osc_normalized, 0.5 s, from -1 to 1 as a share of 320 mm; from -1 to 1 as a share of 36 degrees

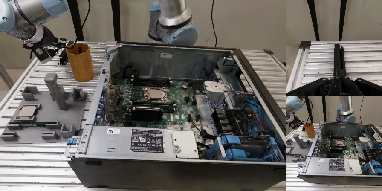R 87 -445 70, -71 6 -70, 9 100 -1, 0. Camera 762 -125 470, -69 6 -72, 3 100 5

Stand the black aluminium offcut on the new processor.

[0.000, 0.001, -0.011, 0.003, -0.001, 0.004, 0.08]
